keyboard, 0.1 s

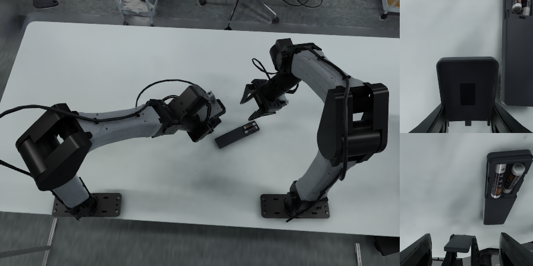R 149 740 336, -52 83 -19, 36 1 -93, 58. L 21 772 294, 50 84 20, 51 -10 -85, 37. Camera 817, 0 94 33, 100 0 0

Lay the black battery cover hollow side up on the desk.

R> d2 f2 s1 l1 x1 L> a3 f3 s3 k2 q1 j3 x6
